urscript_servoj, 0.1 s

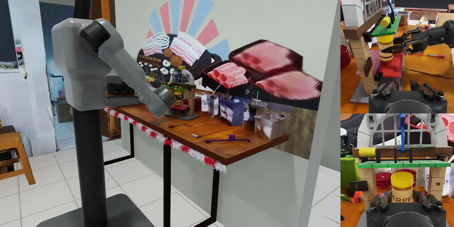R joints -27 63 -42 102 53 -8 54, 592 46 123, 93 25 -26, 26 -96 0, 47. L joints 36 -39 -1 -88 -26 16 59, 502 145 105, 27 -82 -50, -95 -31 0, 25. Camera -308 -1114 399, 57 78 -25, 81 -58 1
servoj([-0.4714, 1.0929, -0.7287, 1.7805, 0.9208, -0.1324, 0.9485]) # right
rq_move(122) # right
servoj([0.6315, -0.6892, -0.0161, -1.5444, -0.4454, 0.2782, 1.0301]) # left
rq_move(184) # left

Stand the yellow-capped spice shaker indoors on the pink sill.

servoj([-0.4400, 1.1265, -0.7163, 1.7185, 0.9341, -0.1363, 0.9221]) # right
rq_move(167) # right
